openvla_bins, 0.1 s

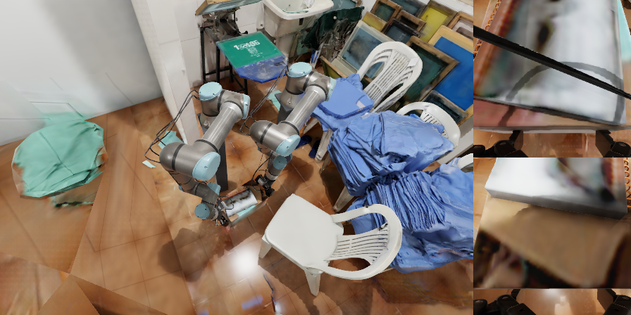R 157 231 1564, -32 68 66, -57 -69 43, 88. L -83 369 1469, 31 31 90, 57 70 -44, 88. Camera 999, 0 -56 -83

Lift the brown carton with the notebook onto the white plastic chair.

129 126 125 128 128 128 255 130 127 125 128 128 128 255
